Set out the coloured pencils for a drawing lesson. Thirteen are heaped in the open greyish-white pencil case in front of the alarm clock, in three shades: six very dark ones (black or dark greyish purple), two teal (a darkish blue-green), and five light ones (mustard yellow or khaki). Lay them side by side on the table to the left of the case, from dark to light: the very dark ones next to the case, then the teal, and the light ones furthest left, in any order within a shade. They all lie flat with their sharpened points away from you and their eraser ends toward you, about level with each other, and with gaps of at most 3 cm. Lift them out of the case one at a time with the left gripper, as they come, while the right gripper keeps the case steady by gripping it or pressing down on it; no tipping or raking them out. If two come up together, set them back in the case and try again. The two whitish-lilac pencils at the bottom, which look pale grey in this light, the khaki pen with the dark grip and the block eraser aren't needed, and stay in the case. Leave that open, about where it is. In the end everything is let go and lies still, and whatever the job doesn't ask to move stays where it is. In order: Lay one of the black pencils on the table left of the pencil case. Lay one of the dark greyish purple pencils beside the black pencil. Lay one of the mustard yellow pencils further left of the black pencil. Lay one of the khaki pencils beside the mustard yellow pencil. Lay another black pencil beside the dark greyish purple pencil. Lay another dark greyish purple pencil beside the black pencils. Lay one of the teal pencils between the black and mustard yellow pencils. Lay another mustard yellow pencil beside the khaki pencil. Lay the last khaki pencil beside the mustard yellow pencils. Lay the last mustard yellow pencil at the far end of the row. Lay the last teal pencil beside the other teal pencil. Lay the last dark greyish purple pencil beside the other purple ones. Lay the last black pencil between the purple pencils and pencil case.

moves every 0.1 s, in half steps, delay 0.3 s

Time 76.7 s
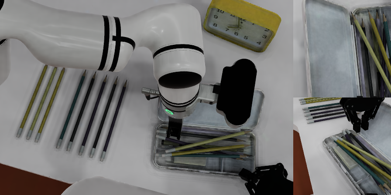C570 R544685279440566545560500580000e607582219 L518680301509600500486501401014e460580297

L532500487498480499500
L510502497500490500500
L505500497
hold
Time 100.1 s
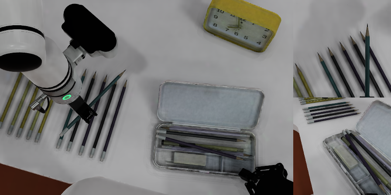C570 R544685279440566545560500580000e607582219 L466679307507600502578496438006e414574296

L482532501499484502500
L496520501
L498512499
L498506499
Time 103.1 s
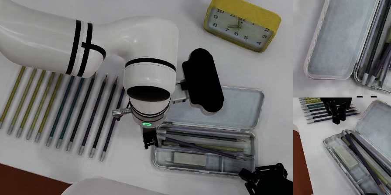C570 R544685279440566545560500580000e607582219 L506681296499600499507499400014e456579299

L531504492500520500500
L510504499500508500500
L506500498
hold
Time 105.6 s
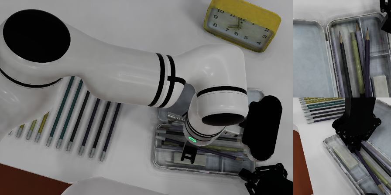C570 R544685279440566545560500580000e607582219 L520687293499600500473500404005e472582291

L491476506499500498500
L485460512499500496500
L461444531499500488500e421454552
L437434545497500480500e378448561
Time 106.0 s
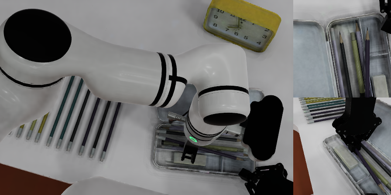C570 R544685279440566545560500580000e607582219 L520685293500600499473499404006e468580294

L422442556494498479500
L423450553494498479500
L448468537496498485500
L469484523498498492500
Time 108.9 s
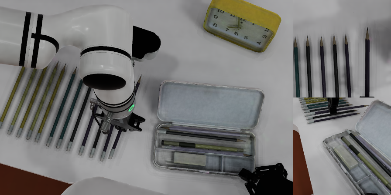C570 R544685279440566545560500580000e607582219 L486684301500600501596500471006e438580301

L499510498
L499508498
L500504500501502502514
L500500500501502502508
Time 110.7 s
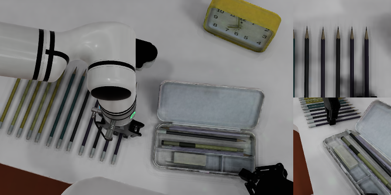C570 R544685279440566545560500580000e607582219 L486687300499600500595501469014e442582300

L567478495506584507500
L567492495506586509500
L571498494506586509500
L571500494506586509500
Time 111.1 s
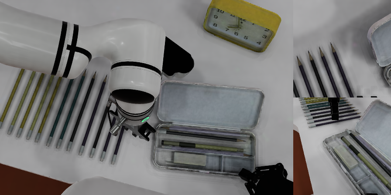C570 R544685279440566545560500580000e607582219 L494681300497600504575505434014e449578301

L561504494506578509500
L548506496506572507500
L531506498503546505500
L516506500502522501500
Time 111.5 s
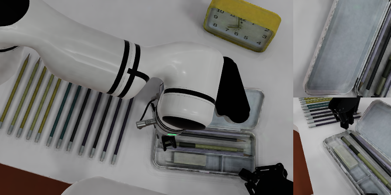C570 R544685279440566545560500580000e607582219 L509681299495599512513513402014e465576297

L506504500500508500500
hold
hold
hold
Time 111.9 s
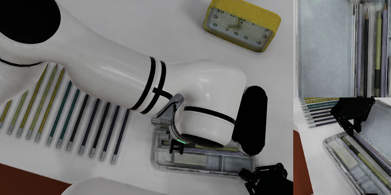C570 R544685279440566545560500580000e607582219 L513682299496599515490515402014e470576295

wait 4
L499514502
L497528505
L495530505
L497524505
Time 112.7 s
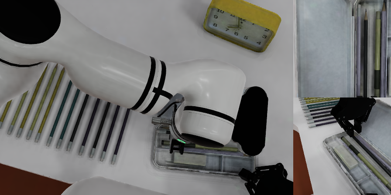C570 R544685279440566545560500580000e607582219 L513682299496599515490514402014e470576295

L499512502
hold
L501500502502500501495
L501500502502500501495
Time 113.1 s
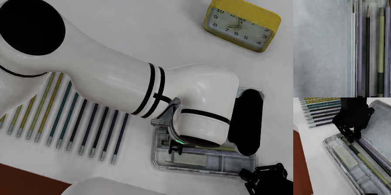C570 R544685279440566545560500580000e607582219 L513687299496599515490514402014e470579293

L499500502501500502495
L497500503500500500495
L499498502502500499495
L501498502502500499495
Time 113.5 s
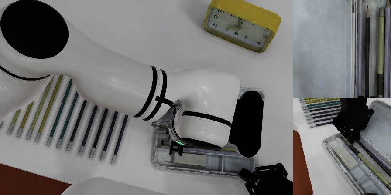C570 R544685279440566545560500580000e607582219 L513687299496599515490514402009e471580293

L499498502501502502495
L499498502501502502495
L499492502500500500507
L500486500
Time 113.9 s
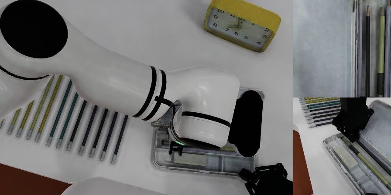C570 R544685279440566545560500580000e607582219 L513687299496599515490515402005e471580293

L493458506497504495500
L484434510493508489500
L462422529482518478500
L445422535472526466500
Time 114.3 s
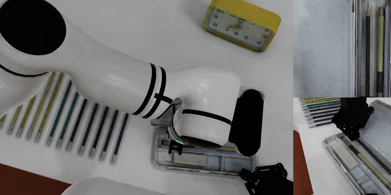C570 R544685279440566545560500580000e607582219 L512684298497599513488513402006e465577296

L448446538478514473500
L463470526488504485500
L487488507494502491500
L493496506
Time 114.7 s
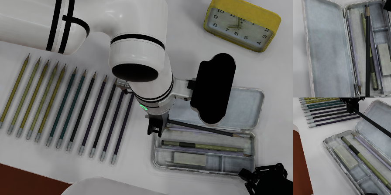C570 R544685279440566545560500580000e607582219 L504670304516599498474502403006e445570303

hold
hold
hold
hold
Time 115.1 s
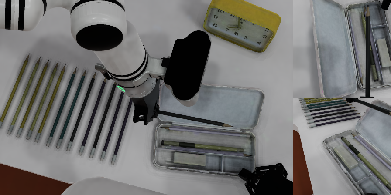C570 R544685279440566545560500580000e607582219 L503669305519598495474500404006e437568304

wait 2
L499496498501492502500
L497494497499484502500
L489490488498456507500
L479486483497428511500
L471490468495416512500
L466496464493406514500
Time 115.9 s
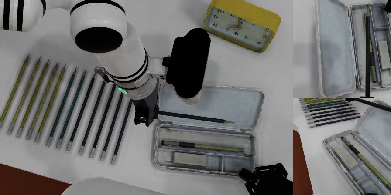C570 R544685279440566545560500580000e607582219 L502668304518598497494498400006e437567304

L461506461493406514500
L467514459495406514500
L469538463493410514500
L473558468493416512500
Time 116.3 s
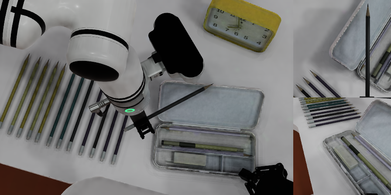C570 R544685279440566545560500580000e607582219 L495666297510600502561495421006e439568304

L480574480494442510500
L488582487497470505500
L496572493499486502500
L497562495
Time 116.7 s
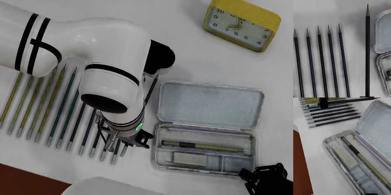C570 R544685279440566545560500580000e607582219 L491675292502600501593499464006e442574303

L500538500
L498520499
L500508500
L498506499
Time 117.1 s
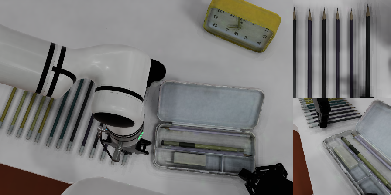C570 R544685279440566545560500580000e607582219 L489688291500600500596500474006e444583300

L500504500500500500514
L500500500500500500508
hold
hold
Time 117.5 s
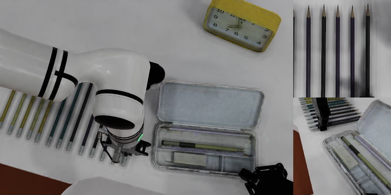C570 R544685279440566545560500580000e607582219 L490689291500600500596500474009e444584299

hold
hold
hold
hold
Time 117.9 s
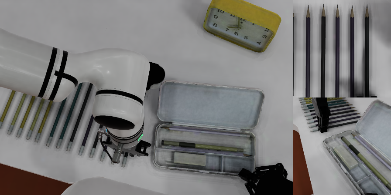C570 R544685279440566545560500580000e607582219 L490689291500600500596500473014e444584299

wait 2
R500496500 L500496500
R500488500 L500492500
R504472499500500500540 L499468502
R504462501502502499540 L497448503
R515456496502502499534 L477426525502502499540
R525454485500500500515 L457416540502502499540
R534462479 L437422560502500501536
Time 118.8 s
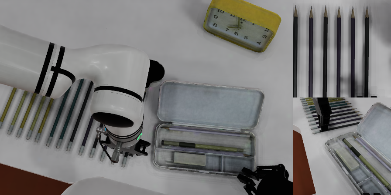C570 R544681279441567545560500580028e608578218 L489684291500600499597500474014e441579301

R531470477 L432434563502498499516
R521482484 L449458549502496499506
R511488493 L468480529
R501492498 L489494507
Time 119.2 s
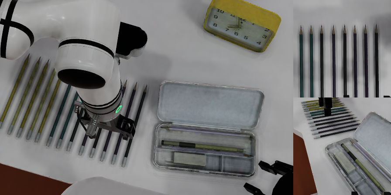C570 R550673275441567545560500580043e610571216 L479668300500600500596500472060e432569303

R501496498 L497500503
hold
hold
hold
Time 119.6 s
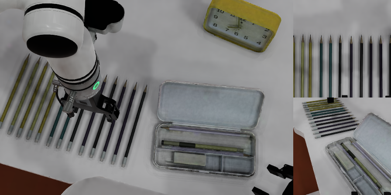C570 R551672274441567545560499580043e611568214 L475665304500600501596500473060e426565302

hold
hold
hold
hold
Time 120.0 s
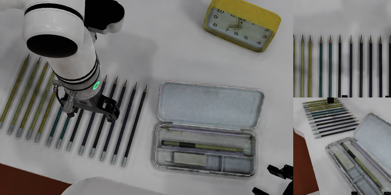C570 R551672274441567545560500580043e611568214 L475665304500600501596500473060e426565302

hold
hold
hold
hold
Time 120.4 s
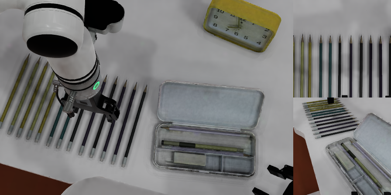C570 R551672274441567545560500580043e611568214 L475666304500600500596500473060e426565302

hold
hold
hold
hold
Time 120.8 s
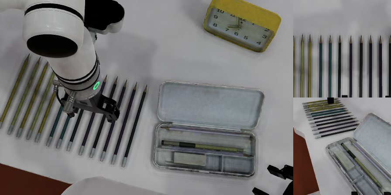C570 R551672274441567545560500580043e611568214 L475666304500600500596500473060e426565302

done
